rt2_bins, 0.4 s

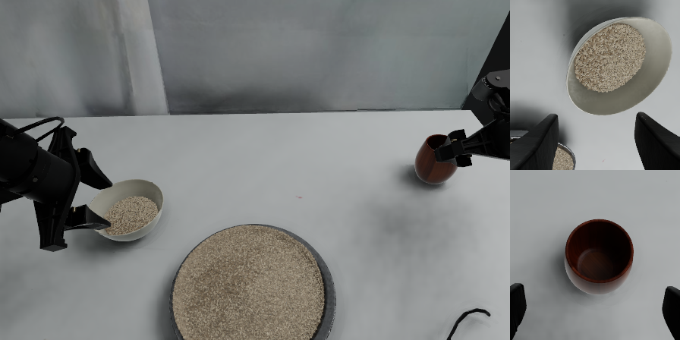R 461 -365 116, 60 17 -78, 26 -97 -1, 100. L 336 219 129, 36 -28 -89, 93 17 32, 56. Camera 12 -18 494, 73 2 -69, 1 -100 -2

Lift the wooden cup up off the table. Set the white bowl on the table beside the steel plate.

0 151 129 95 128 128 128 0 125 125 90 127 130 127 152
